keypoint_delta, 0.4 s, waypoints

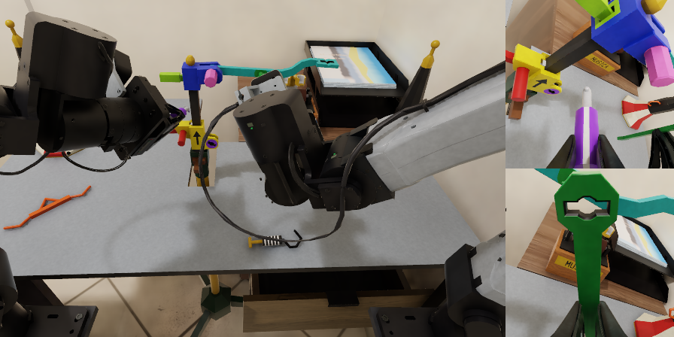R 60 275 435, 6 16 98, 88 -47 2, 11. L -117 256 407, 44 44 78, 68 -73 2, 14. Camera 465, 2 66 75, 100 -3 0

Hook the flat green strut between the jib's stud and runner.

R497504523511489501491496500 L500500500490510500510488501
